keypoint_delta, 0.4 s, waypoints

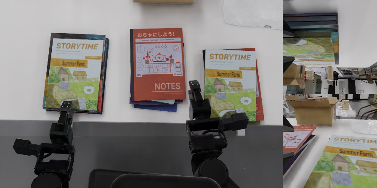R 164 1056 254, -9 50 86, 6 87 -50, 36. L -233 1079 195, 7 40 91, 3 -91 40, 36. Camera 1152, 0 98 22, 100 0 0

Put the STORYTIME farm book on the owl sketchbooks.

R500500500500496502501504498 L500500518499495501499504498
